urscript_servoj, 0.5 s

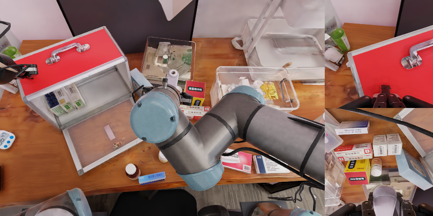R joints 130 -93 121 -144 -122 47, 390 -44 239, 62 -15 -77, 23 97 0, 38. L joints -67 -64 -130 -47 83 -166, 442 383 261, 48 7 -87, 13 -99 -1, 0. Camera 79 -3 753, 45 -3 -89, -3 -100 2
servoj([2.2761, -1.6216, 2.1165, -2.5141, -2.1225, 0.8221]) # right
rq_move(144) # right
servoj([-1.1768, -1.1246, -2.2771, -0.8168, 1.4431, -2.8958]) # left
rq_move(255) # left

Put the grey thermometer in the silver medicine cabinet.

servoj([2.3788, -1.3327, 2.0414, -2.8051, -2.0466, 0.6726]) # right
rq_move(255) # right
servoj([-1.1759, -1.1246, -2.2790, -0.8241, 1.4448, -2.8951]) # left
